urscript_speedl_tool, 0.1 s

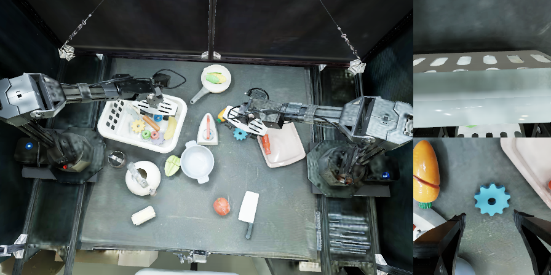R 126 919 272, -3 100 1, 89 3 -45, 59. L -176 931 332, -1 100 0, 97 1 -25, 44. Camera 962, 0 97 26, 100 0 0

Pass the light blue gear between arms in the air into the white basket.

speedl(in_tool([0.002, -0.001, 0.013, 0.00, 0.00, 0.00]), a=5) # right
rq_move(1) # right
speedl(in_tool([0.003, 0.003, 0.000, 0.00, 0.00, 0.00]), a=5) # left
rq_move(66) # left
